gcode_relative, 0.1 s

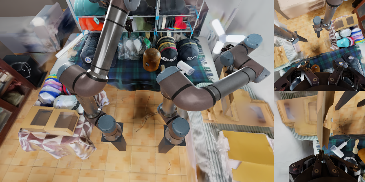R 427 -589 339, 33 -15 -93, 11 99 -12, 3. L 416 144 587, 0 1 -100, 34 94 1, 88. Camera -280 6 1073, 53 5 -85, 5 -100 -3

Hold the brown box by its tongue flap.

T1 G91 G1 X0.8 Y7.1 Z18.3 A3.4 B-0.4 C0.2 S0.0
